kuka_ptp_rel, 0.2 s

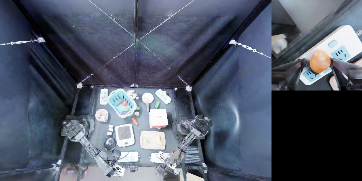R joints 51 4 33 -1 48 1, -264 -256 45, -7 5 -100, 62 78 0, 50. L joints -42 19 -16 0 81 -119, -325 121 185, -6 -7 -100, 24 97 -8, 62. Camera -223 3 1253, 44 -1 -90, 2 -100 2

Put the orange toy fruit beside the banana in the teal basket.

R: PTP_REL {A1 0.03, A2 -0.05, A3 0.02, A4 -0.10, A5 -0.09, A6 -0.04}
R: GRIP(39.9)
L: GRIP(62.2)
